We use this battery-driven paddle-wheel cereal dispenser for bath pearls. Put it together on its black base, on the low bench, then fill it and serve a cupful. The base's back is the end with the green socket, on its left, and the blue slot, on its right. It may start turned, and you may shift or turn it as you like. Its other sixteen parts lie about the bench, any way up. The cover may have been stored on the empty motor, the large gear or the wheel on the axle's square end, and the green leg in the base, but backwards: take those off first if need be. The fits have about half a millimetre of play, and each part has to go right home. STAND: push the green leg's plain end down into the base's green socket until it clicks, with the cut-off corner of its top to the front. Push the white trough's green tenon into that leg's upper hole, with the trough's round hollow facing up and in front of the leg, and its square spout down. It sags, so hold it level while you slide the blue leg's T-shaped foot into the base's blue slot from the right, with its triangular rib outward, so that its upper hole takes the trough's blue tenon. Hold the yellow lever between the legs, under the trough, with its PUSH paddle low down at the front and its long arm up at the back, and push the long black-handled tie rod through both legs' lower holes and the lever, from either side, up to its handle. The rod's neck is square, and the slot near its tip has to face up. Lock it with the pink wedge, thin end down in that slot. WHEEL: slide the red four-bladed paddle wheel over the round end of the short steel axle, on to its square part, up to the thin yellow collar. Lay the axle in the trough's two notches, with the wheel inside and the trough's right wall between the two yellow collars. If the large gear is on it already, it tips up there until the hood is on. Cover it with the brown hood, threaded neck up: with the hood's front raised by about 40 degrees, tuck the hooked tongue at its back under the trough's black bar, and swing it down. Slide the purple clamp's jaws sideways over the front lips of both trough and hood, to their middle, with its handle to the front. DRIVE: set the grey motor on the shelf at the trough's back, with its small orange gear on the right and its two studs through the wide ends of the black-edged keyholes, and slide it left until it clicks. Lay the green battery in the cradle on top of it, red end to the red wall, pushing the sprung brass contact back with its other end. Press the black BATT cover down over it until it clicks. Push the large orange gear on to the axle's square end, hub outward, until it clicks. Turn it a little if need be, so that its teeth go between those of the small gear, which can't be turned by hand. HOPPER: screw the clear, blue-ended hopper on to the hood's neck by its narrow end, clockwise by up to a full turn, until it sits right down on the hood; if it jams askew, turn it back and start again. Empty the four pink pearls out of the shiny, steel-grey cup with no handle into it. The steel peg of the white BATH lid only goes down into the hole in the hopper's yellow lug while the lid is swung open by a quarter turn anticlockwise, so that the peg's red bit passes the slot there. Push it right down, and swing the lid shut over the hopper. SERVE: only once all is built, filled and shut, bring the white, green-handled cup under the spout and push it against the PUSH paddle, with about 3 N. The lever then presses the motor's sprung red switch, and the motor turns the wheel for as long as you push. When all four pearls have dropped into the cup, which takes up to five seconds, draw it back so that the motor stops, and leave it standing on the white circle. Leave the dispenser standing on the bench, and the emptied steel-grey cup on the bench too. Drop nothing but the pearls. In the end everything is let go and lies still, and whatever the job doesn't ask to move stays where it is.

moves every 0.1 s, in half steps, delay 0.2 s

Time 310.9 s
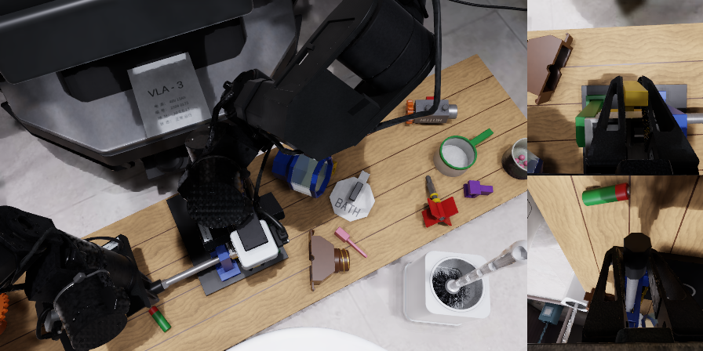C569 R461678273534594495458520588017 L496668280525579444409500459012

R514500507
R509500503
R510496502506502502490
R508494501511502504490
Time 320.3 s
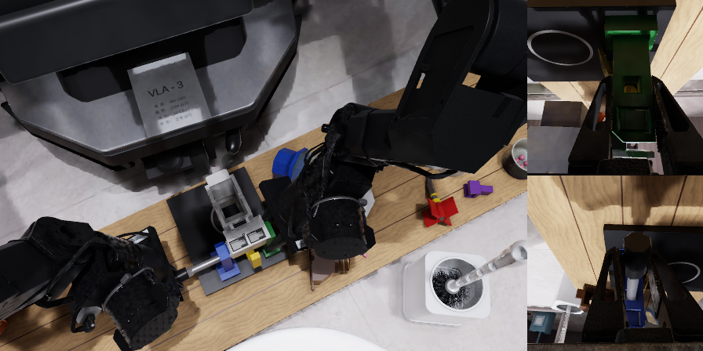C569 R469678278528596505457508590017 L499678292456587478542498409026

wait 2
R504500501
R508500503
R511500504
R513498505
R514498507497500497490
R514500507493500495490
R514500507488500493490
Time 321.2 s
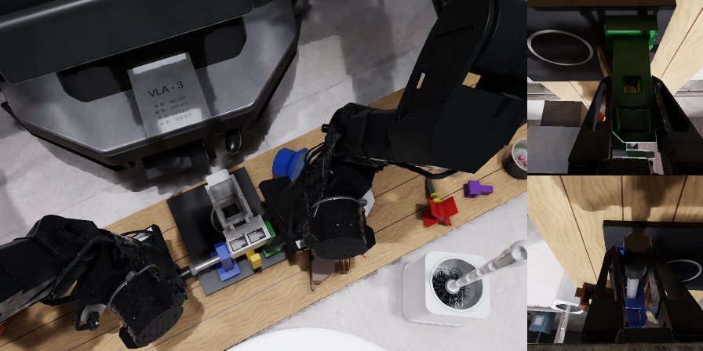C569 R470678278528596504457509590017 L499678292456587478542498409026

R514500509485500495490
R509498505491500497490
R505498504
hold
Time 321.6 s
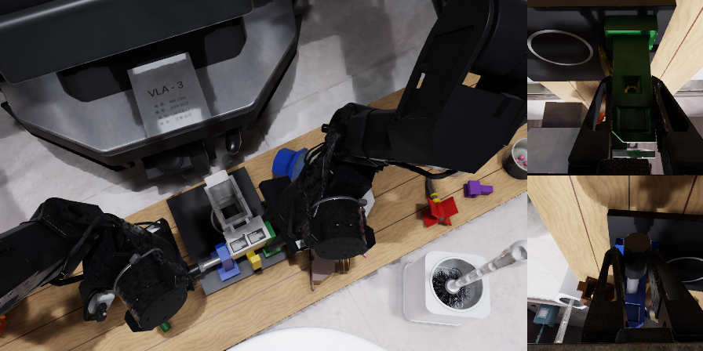C569 R473678279532595497458517589017 L499678292456587478542498409026

hold
R503500503506500502490
R508500507511500506490
R512500509514498507490
R516500508516498504490
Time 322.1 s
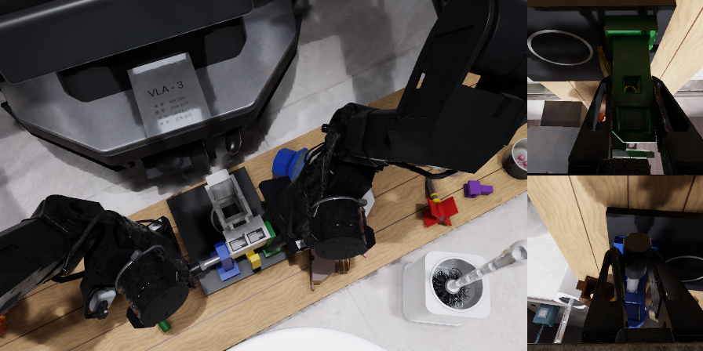C569 R473678280531595498458515590017 L499678292456587478542498409026

R514502507504498499490
R512502507491498495490
R512500509486500493490
R511500506486502493490
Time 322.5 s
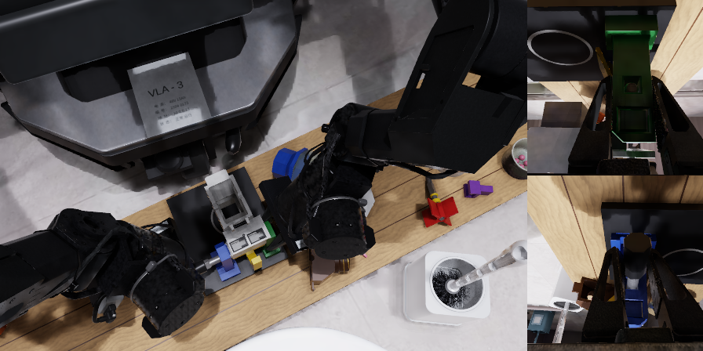C569 R475678280529596503457510590017 L499678292456587478542498409026

R508500503493500495490
R504500501
hold
hold
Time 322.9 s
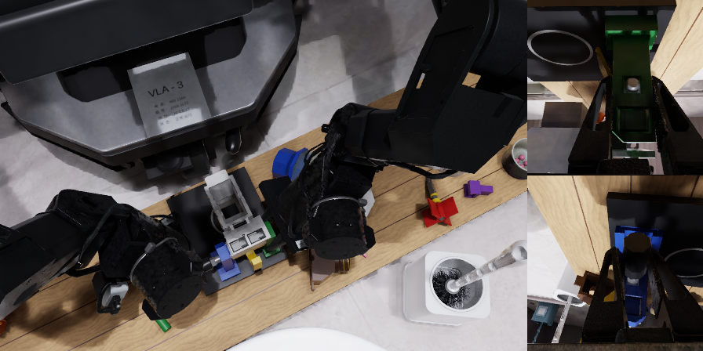C569 R477678281532595496458518589017 L499678292456587478542498409026

R504500499
R506500500
R504500501500500500518
R501500503500500500518
R504500501500500500515
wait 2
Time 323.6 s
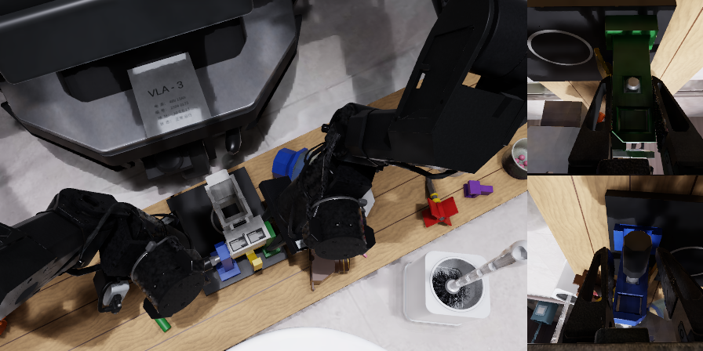C569 R477678282532595497458518589032 L499678292456587478542498409026

hold
hold
R497500497509496480500
R498498495518492462500
R482506491521492459500
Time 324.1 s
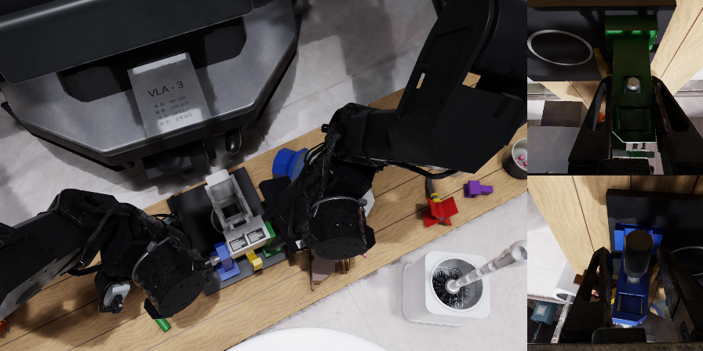C569 R479677282536593498457518589033 L499678292456587478542498409026

R484510496522492457500
R489508494520494456500
R489510496519492458500
R491508497520492456500
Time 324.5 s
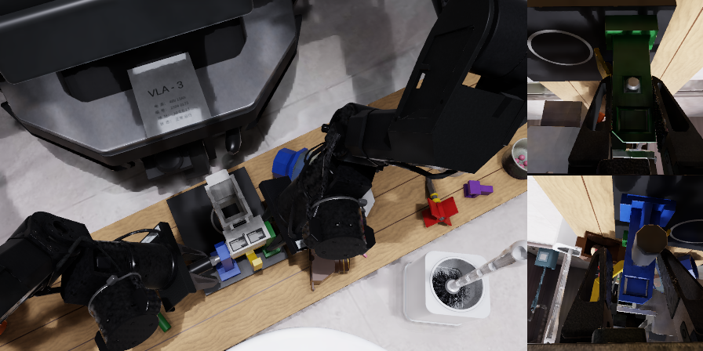C569 R480676281564576515457519588033 L499678292456587478542498409026

R491508495520492456500
R493510491511496476466
R495510490502500494466
R499500496498500499480
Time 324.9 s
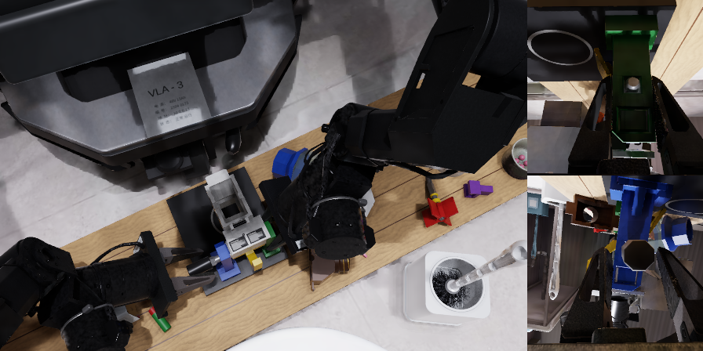C569 R478677283581550529457518588027 L499678292456587478542498409026

R499500497498500499484
R499500497498500499484
R498500499500500500484
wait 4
R499498497520502509490
R499498497540502519490
R499500502549500522490
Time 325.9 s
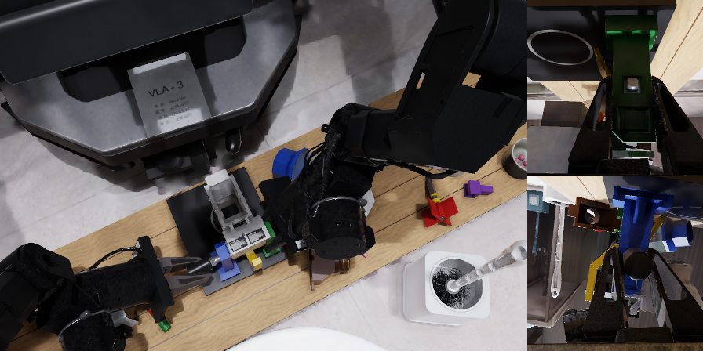C569 R478678282581549530457516589017 L499678292456587478542498409026

R499502504551500523490
R499500502551500523490
R502498501549500522490
R502498501549500522490
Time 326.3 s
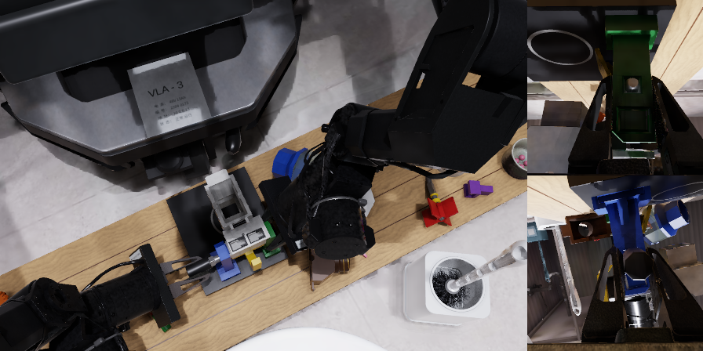C569 R478678282574549546458480589017 L499678292456587478542498409026

R502498501549500522490
R501500498551500523490
R501498498551500523490
R503500499529500513490
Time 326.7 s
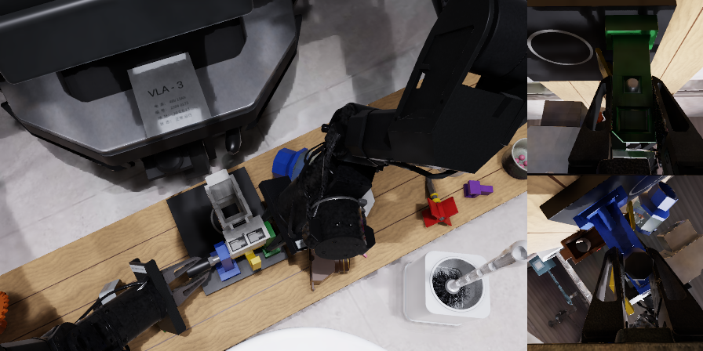C569 R477677282566542562464445575017 L499678292456587478542498409026

R503500497509500503490
hold
hold
hold
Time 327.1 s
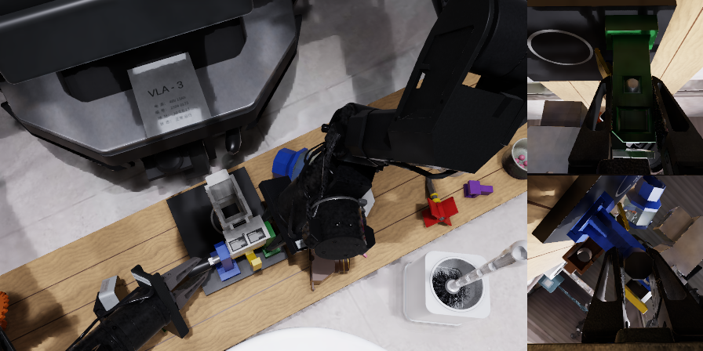C569 R477677283563535569469430564017 L499678292456587478542498409026

hold
R508498503
R515496505
R518496509496500499490
R516496510493500495490
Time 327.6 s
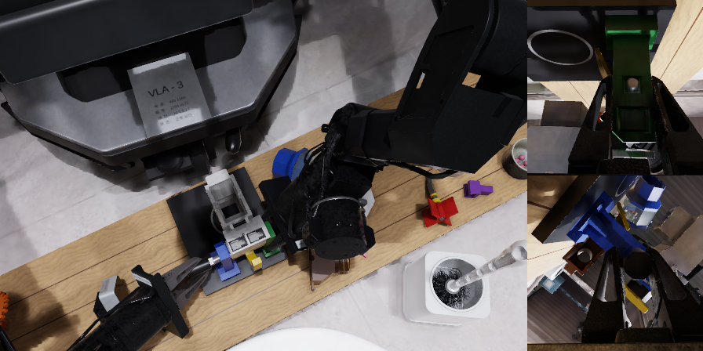C569 R478677283563535569470429564017 L499678292456587478542498409026

R516496508488498493490
R522498510483496489490
R512498507497498497490
R504498506513500505490
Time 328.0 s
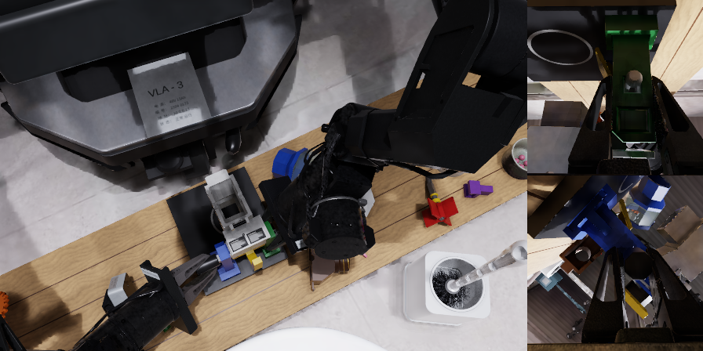C569 R481677284564537567467434567017 L499678292456587478542498409026

R502500505521500507490
R506500502521500507490
R509498503504500501490
R513494505486500493490
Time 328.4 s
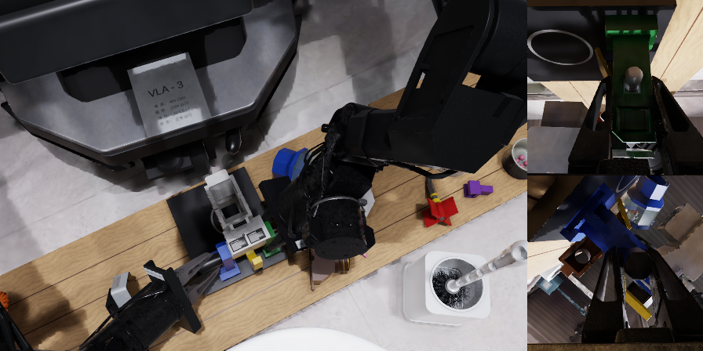C569 R481677284562535570469429563017 L499678292456587478542498409026

R516498508486500491490
R517500511493498495490
R516500508
R516498508
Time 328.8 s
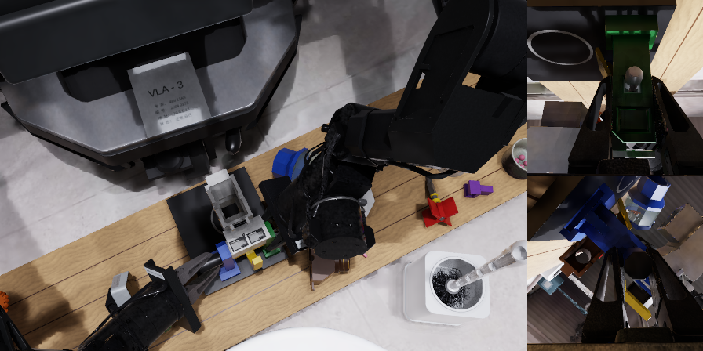C569 R481677284563537569469430565017 L499678292456587478542498409026

R516498508
R516498508
R516498508
R516498508
R516498508
R516498508
R516498508
R516498508
R516498508
R516498508
R516498508
R512496507
R509496505499500497490
R505494504500500500490
R503494503
R504496501500498500514 L500500500500500500515
R504496501500498500513 L499502502500500500515
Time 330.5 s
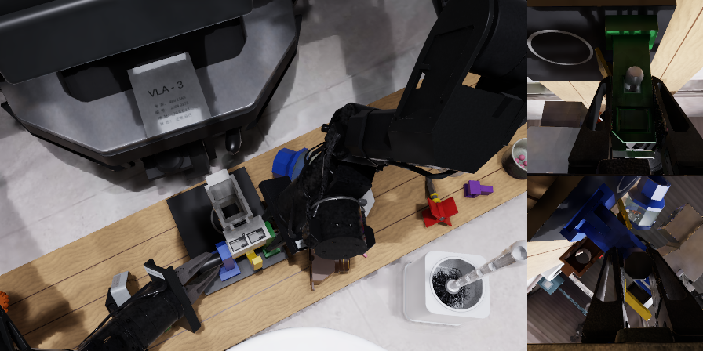C569 R481677284563537569470430565017 L499678292456587478542498409026

R503496503500498500511 L502502501501500498513
L516510502502498494500
L516508502
L514508503
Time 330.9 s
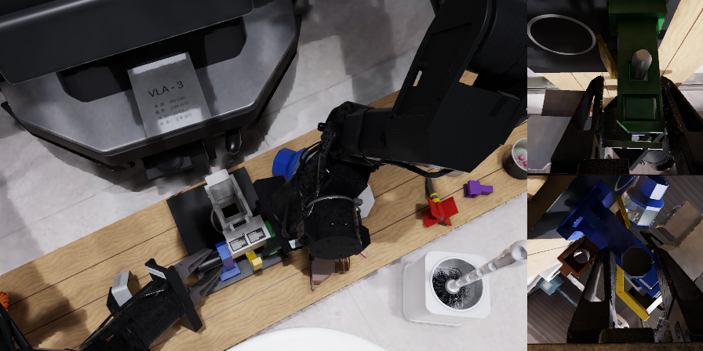C569 R482677284562537569469430565028 L497677292453585477541498409039

L508506501
R493496489 L512492507501500498505
R485492477 L520478509501500498505
R488494479 L517480506
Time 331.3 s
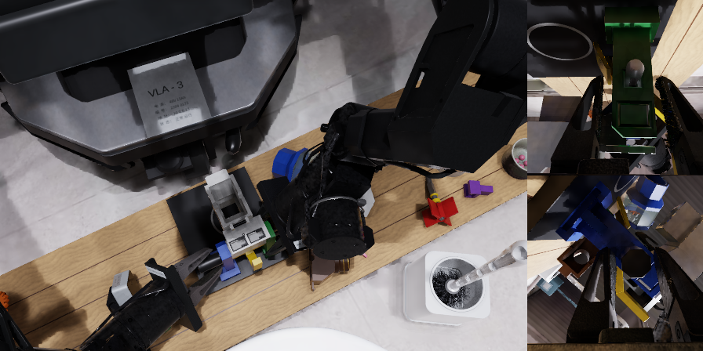C569 R481677285562537570469430564028 L498678292454586477542498409041

R485496477 L514480503500500500532
R485494482 L510480508500500500532
R486492480 L512478509500500500519
R488494481 L509480503
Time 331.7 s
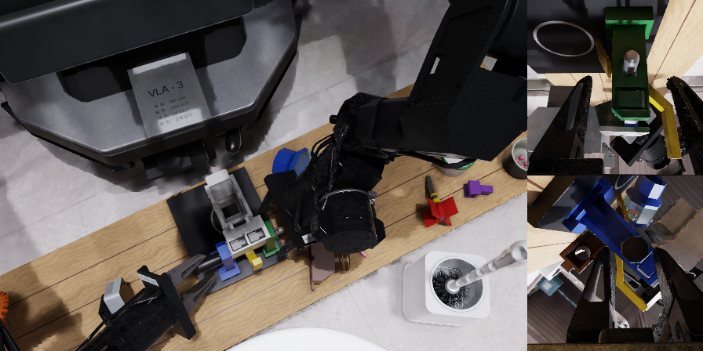C569 R479675282561537570469430564028 L501674293455586477542498409065

R489494483 L509484503
R490494488 L509486503
R490494486 L509486505
R490494486 L509486505
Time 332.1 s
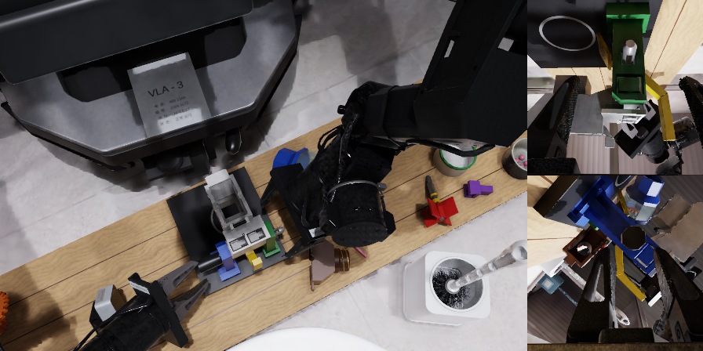C569 R477674279561537570469430564028 L503671294455586477543498410075

R493496489 L505488504
R496498492 L504494501
R499500496
hold
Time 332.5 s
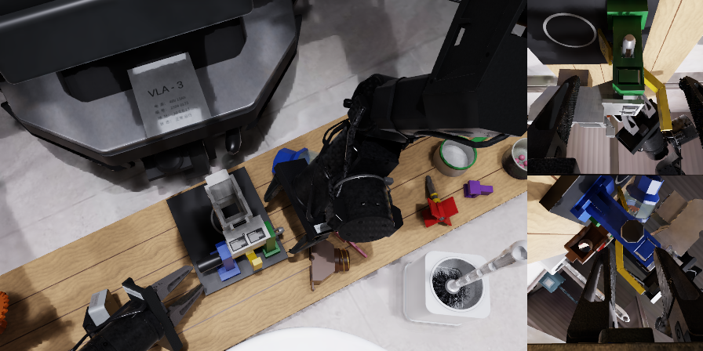C569 R476673278561537570469430564028 L504669295455586477543498410075

hold
hold
hold
hold
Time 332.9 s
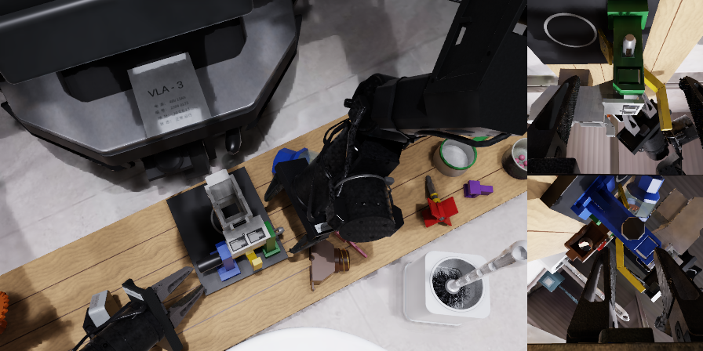C569 R476673277562537569469430565028 L504668295455587477543498410075

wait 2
L509500512501514496500
L517500523503530492500
L527500537503544491508
L532500546503552492508
L537500551504556495509
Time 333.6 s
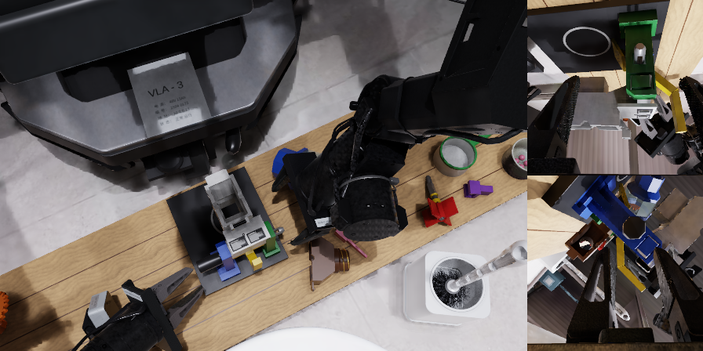C569 R476673277562537569469430565028 L506669299455588485527498404077

L536500553505556498505
L536500553506556502500
L535502557507556505500
L532528548506544506500
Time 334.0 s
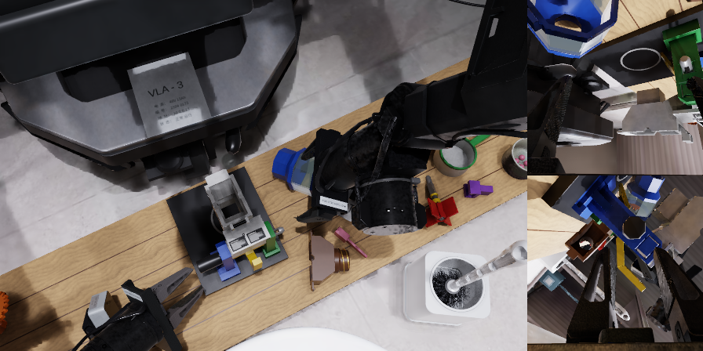C569 R476673277562537569469430565028 L513669310456589506485499401087

L525552537505534508500
L508556524505518504500
L496542511
L490524503
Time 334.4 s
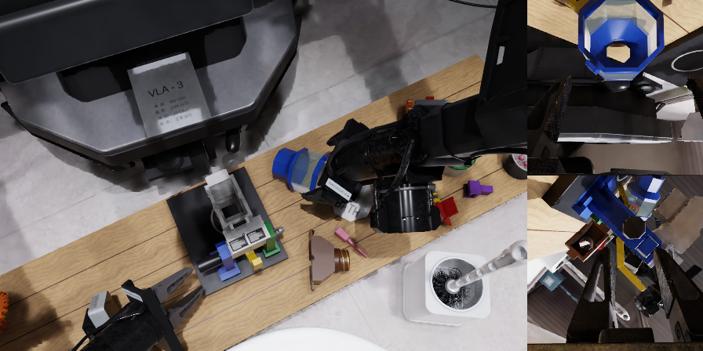C569 R476673277562537569469430565028 L518674318456587521456499410087

L492516499
L493508502
L493504502
L494502500
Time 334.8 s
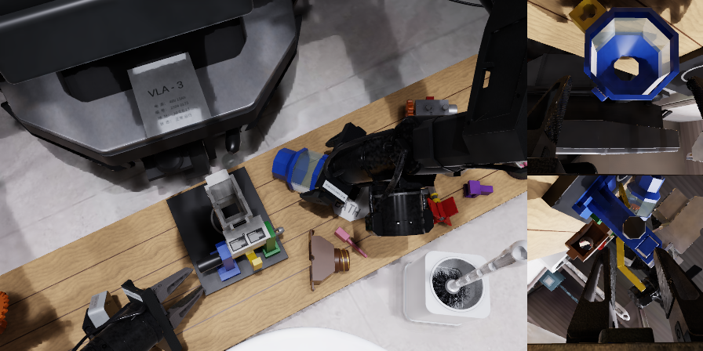C569 R476673277562537569469430565028 L518678319456587522455500410087

L494502500
L494502500
L496502501
hold
hold
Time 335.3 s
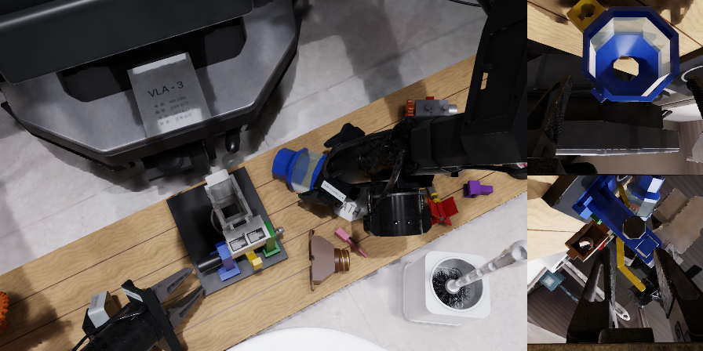C569 R476673277562537569469430565028 L517678319455587523455500411087

hold
L494514504
L488526509
L487530512
L493518508
L496514505
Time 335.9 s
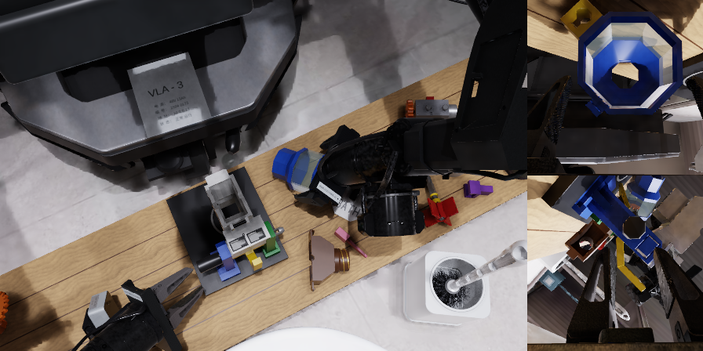C569 R476673277562537569469430565028 L516681319455587522455500410087

L495512502
L492514505
L492514505
L497508503
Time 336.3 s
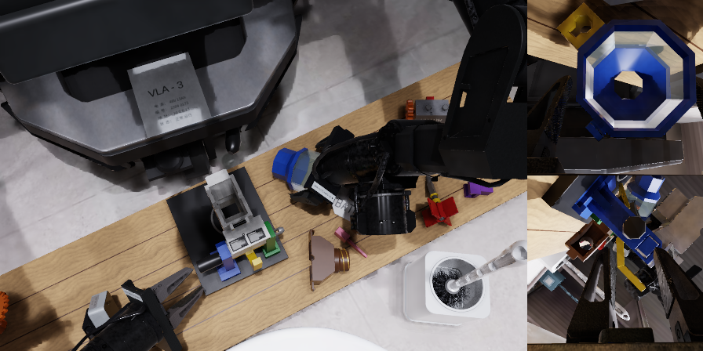C569 R476673277562537569469430565028 L515684320455587522455500410087

L497508501
L496512501
L497510501
L499506502500500500460
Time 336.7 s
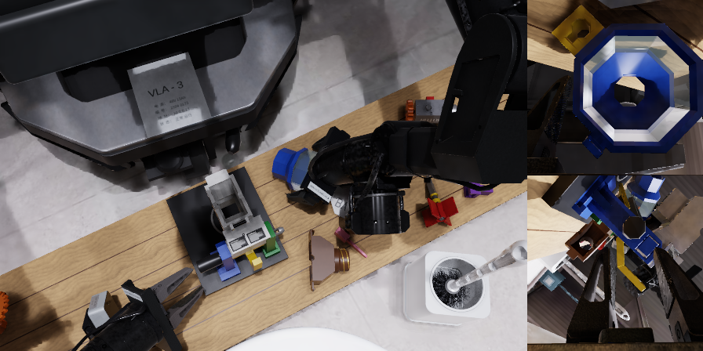C569 R476673277562537569469430565028 L513686321455587522455500410087

L501502498500500500460
L501500498500500500460
L502500501500500500460
L502500501500500500460
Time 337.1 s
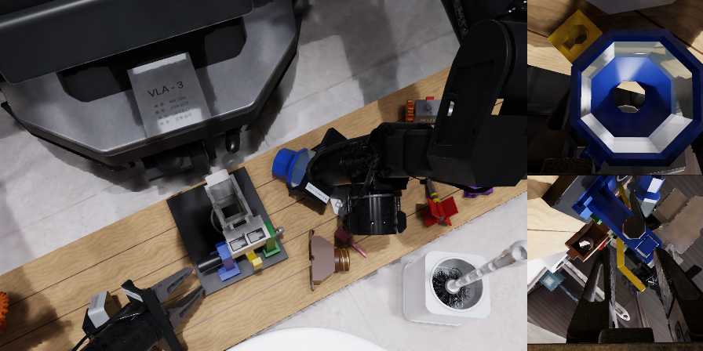C569 R476673277562537569469430565028 L513687321455586523455500411064

L502500501501500498460
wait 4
L502482501
L502462501
L511454504509492486490
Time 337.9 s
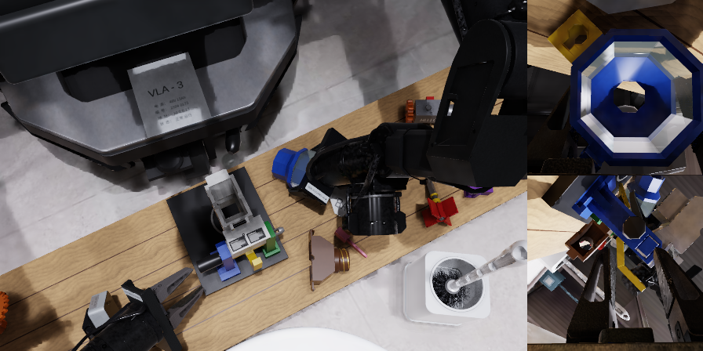C569 R476673277562537569469430565028 L513687321456587523455501411064

L517456511519484471490
L526472518524480458490
L527484520526478452490
L530492523523476449490
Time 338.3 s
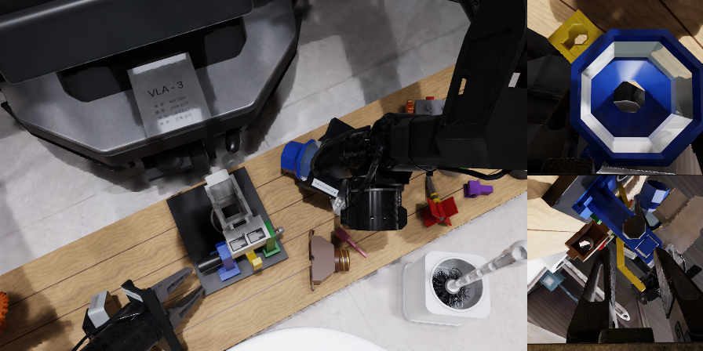C569 R476673277562537569469430565028 L517681323469591528465516408064

L531494520517478447490
L532494524511480445490
L531494526508480443490
L530494528502482441490
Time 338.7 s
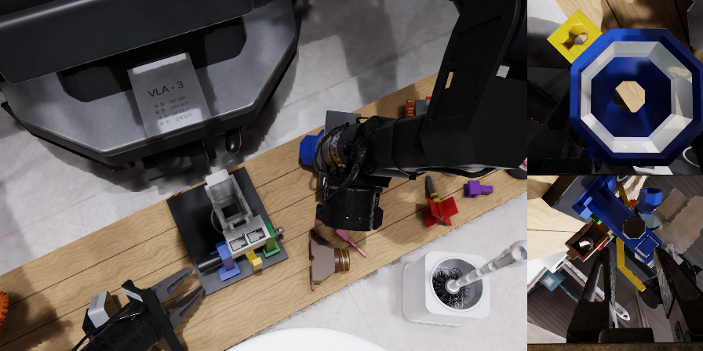C569 R476673277562537569469430565028 L526679327500593538494538408064

L532494530498484442490
L532496529489488443490
L535498527482490443490
L534500529475492444490
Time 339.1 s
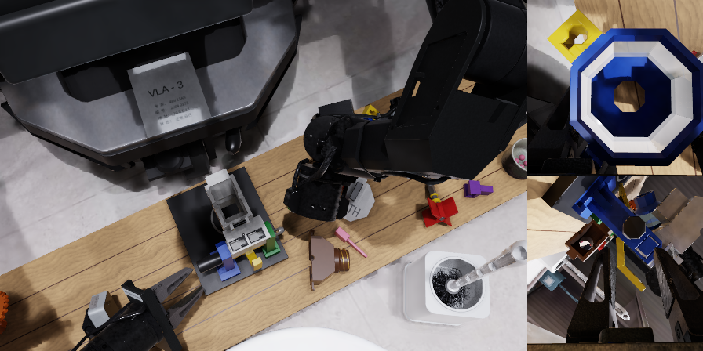C569 R476673277562537569469430565028 L534678332534586539525531408064

L533502531472496447490
L519516524486500469490
L507528515499500491490
L503520503
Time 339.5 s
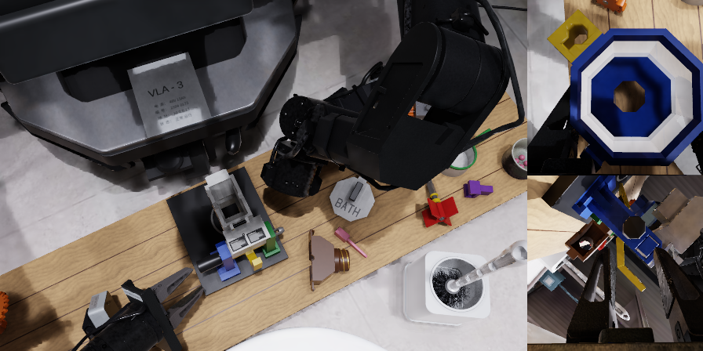C569 R476673277562537569469430565028 L541678336563573527537502407064

L504508499
hold
hold
hold
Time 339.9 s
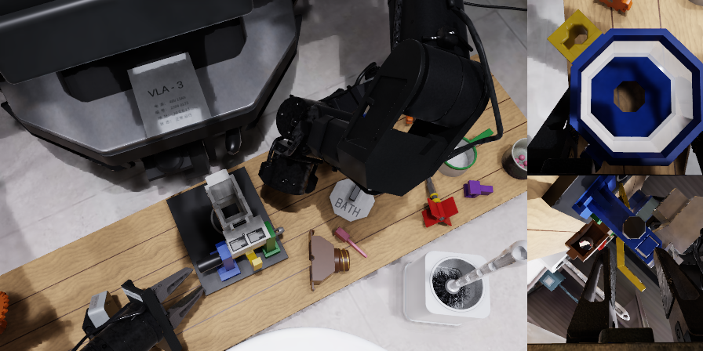C569 R476673277562537569469430565028 L541681337565571527538500407064

L502504501
L502510501
L502514501
L501514503
L501510503
L501504503
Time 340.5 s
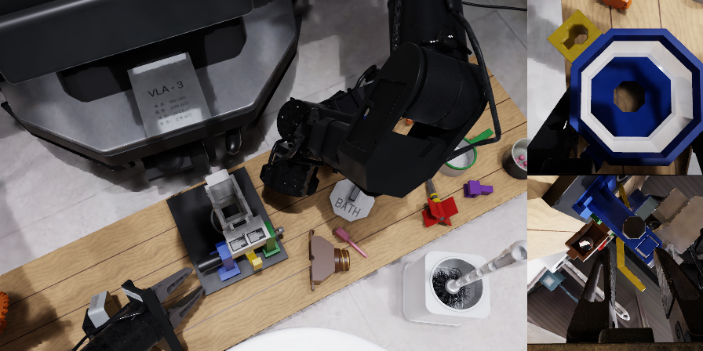C569 R476673277562537569469430565028 L542683337565571527537501407064

hold
hold
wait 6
L502500501500500500526
L502500501500500500526
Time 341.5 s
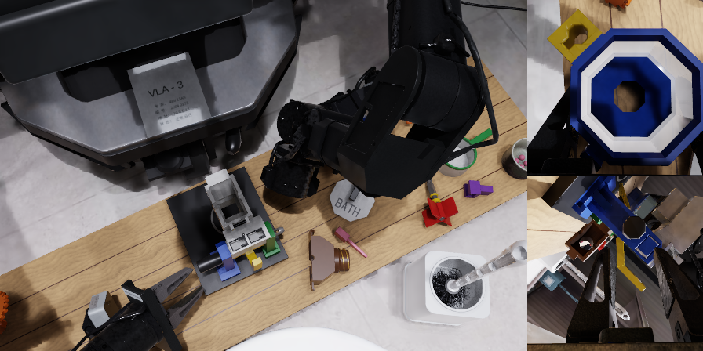C569 R476673277562537569469430565028 L542683337565571527538501407064

L500500500500500500522
L498500499500502500505
hold
hold
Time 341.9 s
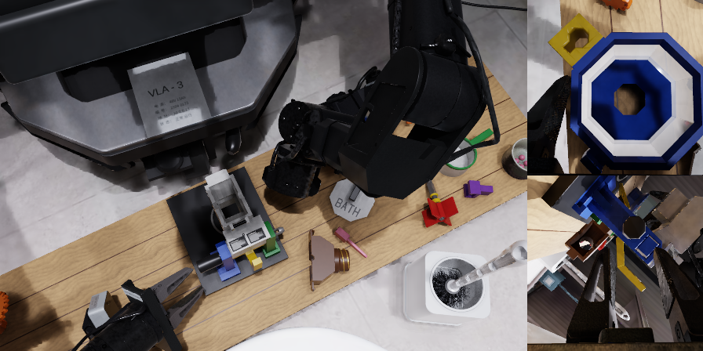C569 R476673277562537569469430565028 L542683337565571527538501407088

hold
L489490496
L480478491
L464462481
L455452471
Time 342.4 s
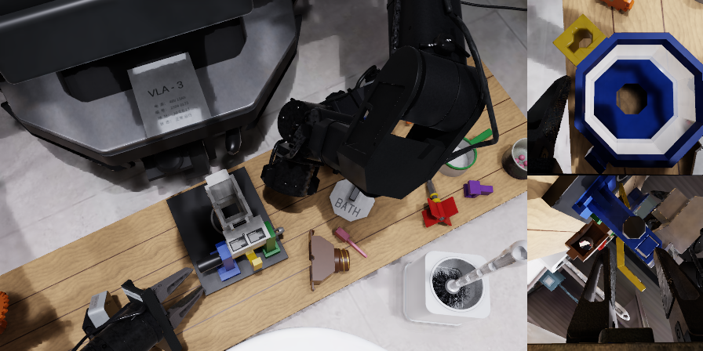C569 R476673277562537569469430565028 L541682337565571528538502407089

L466468475
L484488486
L499498496
hold
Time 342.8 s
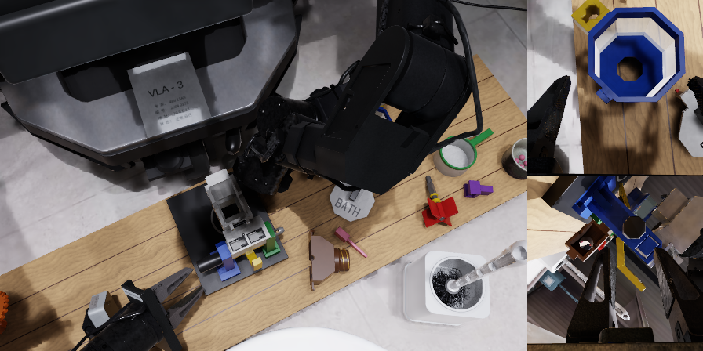C569 R476673277562537569469430565028 L535676335565571527537502407089

hold
L501498496
hold
R501468503 L501470498
R501438503 L500440500
R500396500 L509428493500512511490
